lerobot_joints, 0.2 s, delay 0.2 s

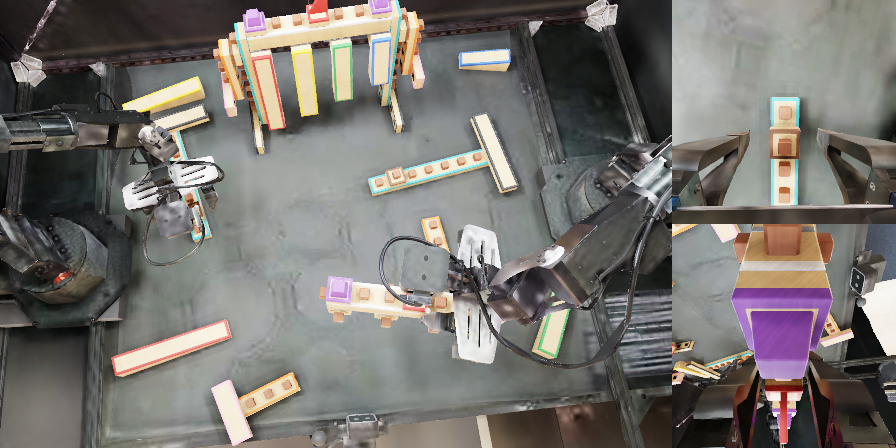R joints 35 -5 11 -22 65 53, -166 -96 241, 9 46 -88, -97 23 2, 31. L joints 33 -8 53 -20 52 121, 70 255 49, -25 -7 -97, -25 97 0, 63. Camera -273 25 910, 32 -2 -95, -11 -99 -1
{"right_j1.pos": 34.6, "right_j2.pos": -5.1, "right_j3.pos": 10.9, "right_j4.pos": -22.1, "right_j5.pos": 65.2, "right_j6.pos": 53.4, "right_grip.pos": 49, "left_j1.pos": 33.1, "left_j2.pos": -7.9, "left_j3.pos": 52.8, "left_j4.pos": -19.6, "left_j5.pos": 51.6, "left_j6.pos": 120.5, "left_grip.pos": 99}

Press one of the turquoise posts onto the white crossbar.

{"right_j1.pos": 41.8, "right_j2.pos": -8.7, "right_j3.pos": 11.2, "right_j4.pos": -24.4, "right_j5.pos": 72.5, "right_j6.pos": 60.2, "right_grip.pos": 0, "left_j1.pos": 33.1, "left_j2.pos": -8.1, "left_j3.pos": 52.8, "left_j4.pos": -19.6, "left_j5.pos": 51.6, "left_j6.pos": 120.6, "left_grip.pos": 100}
